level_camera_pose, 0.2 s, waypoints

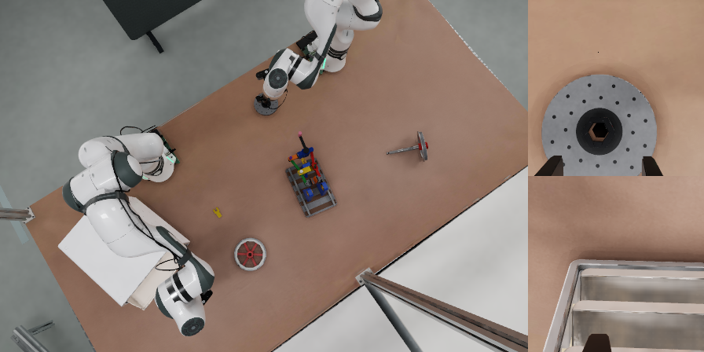R -342 1246 -152, -35 87 36, -62 8 -78, 0. L 14 1331 626, -7 97 25, 93 -3 37, 54. Camera 1466, -1 98 18, 100 1 0
R414811212465587536438508422000 L504833406493597525593497537054

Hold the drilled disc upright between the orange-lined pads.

R402808218456582537438502421000 L502833406491597525594500535054
